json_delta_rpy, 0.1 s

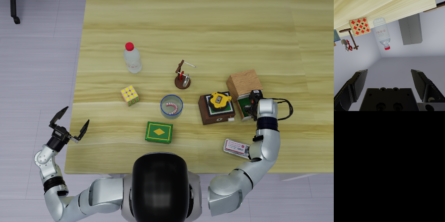R 340 -317 25, 34 2 -94, -10 99 -1, 25. L 254 313 125, 89 -46 0, 45 86 26, 79. Camera -32 7 975, 35 0 -94, 4 -100 2

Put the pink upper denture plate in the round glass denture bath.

{"right": {"rotation": {"roll": 0.4, "pitch": 0.0, "yaw": -0.1}, "grip": 0.00}, "left": {"grip": 1.00}}
